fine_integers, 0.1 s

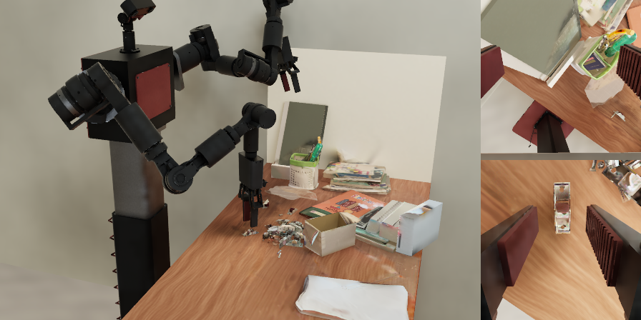R 399 -106 50, 0 -1 -100, 73 -68 0, 40. L 376 463 342, 29 2 -96, 63 -76 17, 86. Camera 938 -1676 860, -32 88 -34, 94 34 0
39880,-10577,5041,28758,12530,-57,3984,37645,46318,34237,28386,10655,4301,8560

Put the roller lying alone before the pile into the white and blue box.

39874,-10565,3650,28712,12626,-72,3434,37644,46317,34234,28384,10658,4309,8560
